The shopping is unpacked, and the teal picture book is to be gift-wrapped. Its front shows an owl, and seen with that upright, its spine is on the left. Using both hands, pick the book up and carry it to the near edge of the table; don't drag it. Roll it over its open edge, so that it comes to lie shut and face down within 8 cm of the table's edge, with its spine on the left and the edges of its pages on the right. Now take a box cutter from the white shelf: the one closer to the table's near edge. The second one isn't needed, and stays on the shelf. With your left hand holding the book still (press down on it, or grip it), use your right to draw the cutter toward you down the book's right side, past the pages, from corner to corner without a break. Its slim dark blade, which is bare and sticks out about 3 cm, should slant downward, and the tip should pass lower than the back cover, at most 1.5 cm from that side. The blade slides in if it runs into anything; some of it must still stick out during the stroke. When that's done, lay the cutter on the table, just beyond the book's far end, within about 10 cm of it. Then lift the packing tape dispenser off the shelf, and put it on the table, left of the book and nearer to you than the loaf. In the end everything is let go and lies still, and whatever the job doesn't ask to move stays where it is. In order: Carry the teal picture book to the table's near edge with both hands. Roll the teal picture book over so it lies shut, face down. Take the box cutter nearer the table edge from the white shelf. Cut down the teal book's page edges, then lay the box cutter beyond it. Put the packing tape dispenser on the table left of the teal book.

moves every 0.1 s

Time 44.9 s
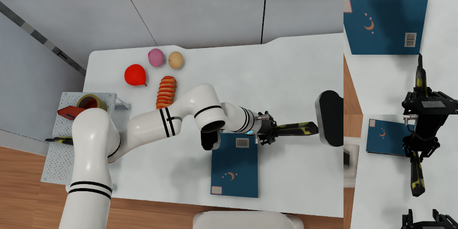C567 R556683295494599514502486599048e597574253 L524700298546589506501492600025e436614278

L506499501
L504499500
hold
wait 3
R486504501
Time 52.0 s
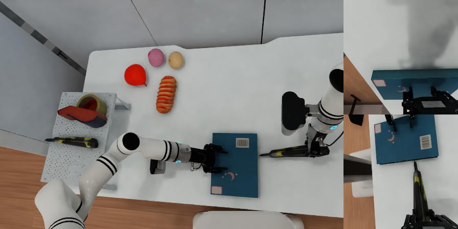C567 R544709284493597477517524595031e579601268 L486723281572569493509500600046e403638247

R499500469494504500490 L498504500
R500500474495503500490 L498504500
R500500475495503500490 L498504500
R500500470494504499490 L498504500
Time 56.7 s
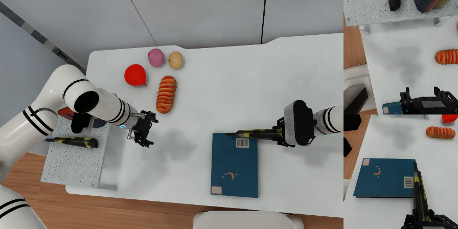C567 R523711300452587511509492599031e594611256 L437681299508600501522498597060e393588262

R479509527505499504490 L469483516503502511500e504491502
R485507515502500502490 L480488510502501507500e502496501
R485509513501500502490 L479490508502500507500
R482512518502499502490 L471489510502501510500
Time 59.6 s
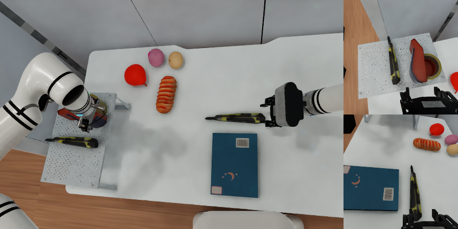C567 R517708313447583518509485598045e588615259 L396670309465593511529500596060e392581261

R512489495
R513489497
R511490498
R507491498
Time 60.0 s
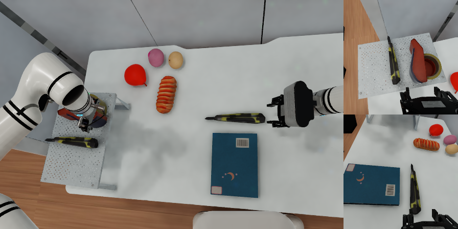C567 R522704312448583518509485598045e592612257 L396670309465593511529500596060e392581261

R506493498
R505494498
R505494498
R504494498
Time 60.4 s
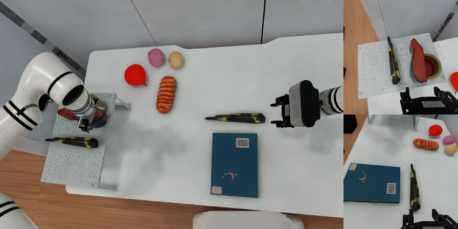C567 R524702311448583518509485598045e594611256 L396670309465593511529500596060e392581261

R504494499
R502496499
hold
hold
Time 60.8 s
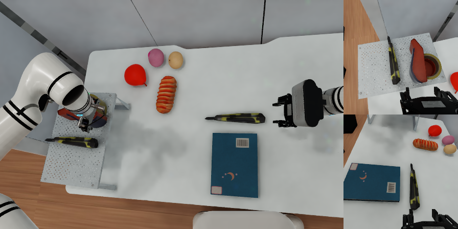C567 R525701311448583518509485598045e595610256 L396670309465593511529500596060e392582260

hold
L487507505500501500500
L475513509
L476513507
L476514507500500501500
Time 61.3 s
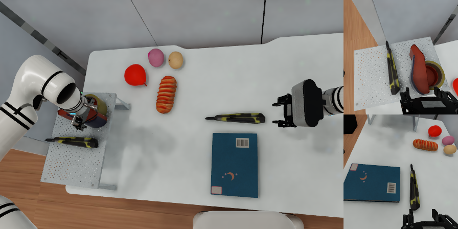C567 R525701311448583518509485598045e595610256 L388674312465593512531500595060e391584259

L473516510
L476513506
L487517503
L493522502
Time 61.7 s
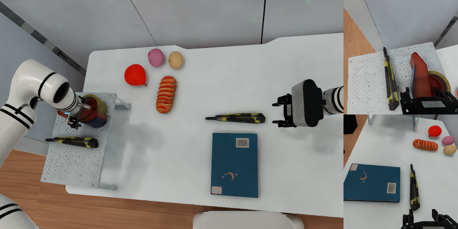C567 R525701311448583518509485598045e595610256 L380680315464593512531500595060e390587259

L497517500
L498511500
L498510502
L499508500500501500460
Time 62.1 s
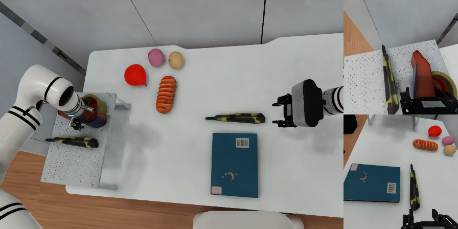C567 R525701311448583518509485598045e595610256 L379685315464593512531500595055e390590259

L500503500500501500460
L500500500500501500460
L499500499500500500460
L499500499500500500460
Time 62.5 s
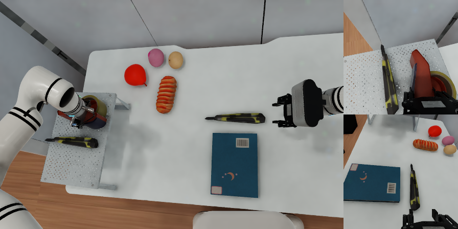C567 R525701311448583518509485598045e595610256 L380685315464593512532500595042e390590259

L499500499500500500460
L502486498
L505472497
L504476502
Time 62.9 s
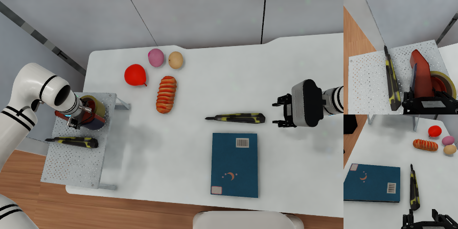C567 R525701311448583518509485598045e595610256 L381680314464593511532500595042e389588258

L501490504e499500499
L500498502e499505500
hold
hold
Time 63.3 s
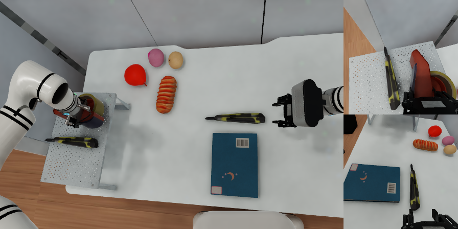C567 R525701311448583518509485598045e595610256 L381679314464593512532500595042e389588258

hold
L500499502
L514500496
L529501491
L537502488
